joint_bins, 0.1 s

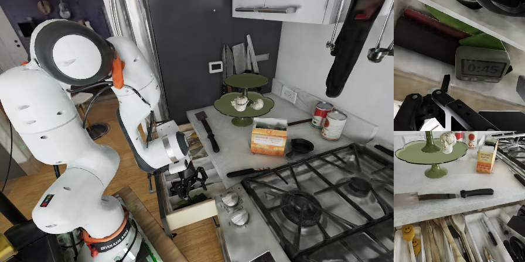R joints -50 2 48 -163 -65 153 148, 322 -48 -94, 3 -40 -92, 100 3 1, 83. Camera 28 -482 592, 50 66 -56, 75 -65 -10

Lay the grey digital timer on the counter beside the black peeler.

129 132 127 129 123 126 132 239
